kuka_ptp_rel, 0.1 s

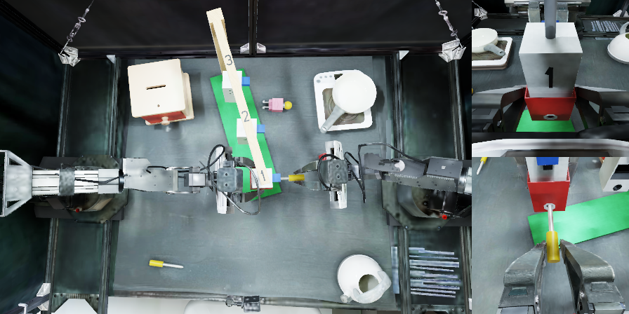R joints -15 -23 59 102 15 -111, 34 -116 147, -5 84 -55, 100 5 -2, 14. L joints 4 0 38 2 -13 -1, 28 -18 162, 3 -89 -45, -100 -4 0, 49. Camera 3 2 851, 11 5 -99, 1 -100 -5

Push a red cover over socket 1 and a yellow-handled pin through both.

R: PTP_REL {A1 0.50, A2 1.07, A3 -0.97, A4 0.88, A5 -0.36, A6 -0.56}
R: GRIP(11.4)
L: GRIP(37.6)
